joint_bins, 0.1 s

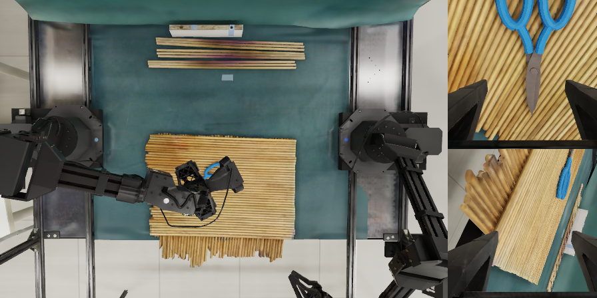R joints 78 46 -19 -55 95 35, -413 -213 98, 49 75 -44, 26 36 90, 60. L joints -18 18 6 0 66 -44, -131 66 110, -1 0 -100, -89 -45 1, 61. Camera -1 0 850, -3 -1 -100, 1 -100 1

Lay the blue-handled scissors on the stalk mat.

128 128 128 128 128 128 255 128 128 128 128 128 128 255
